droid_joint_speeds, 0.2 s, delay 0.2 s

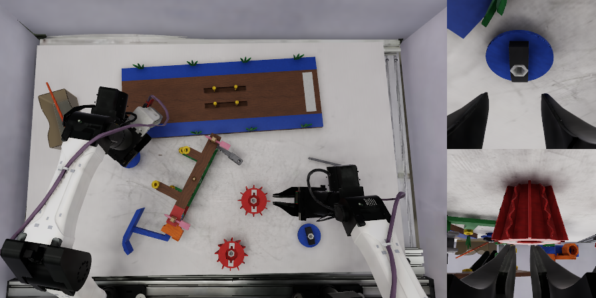R joints 5 93 56 -50 -30 98, 274 -164 79, 3 51 -86, -100 3 -1, 14. L joints -9 126 108 -70 0 32, 404 262 69, 4 -1 -100, -65 -76 -3, 41. Camera 310 -6 841, 13 -1 -99, 0 -100 1

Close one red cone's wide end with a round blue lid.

[0.02, 0.04, -0.04, 0.06, 0.01, 0.03, 0.84, 0.01, 0.02, -0.04, 0.03, 0.01, -0.02, 0.53]
